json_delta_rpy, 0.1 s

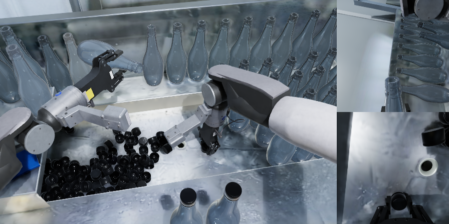R 547 -169 15, 2 0 -100, 97 26 2, 29. L 638 55 312, 73 -68 -2, -15 -13 -98, 37. Camera 107 26 746, 63 -11 -77, -16 -99 0

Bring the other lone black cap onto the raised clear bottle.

{"right": {"position": {"x": 0.4, "y": 0.0, "z": 8.0}, "grip": 0.30}, "left": {"grip": 0.00}}
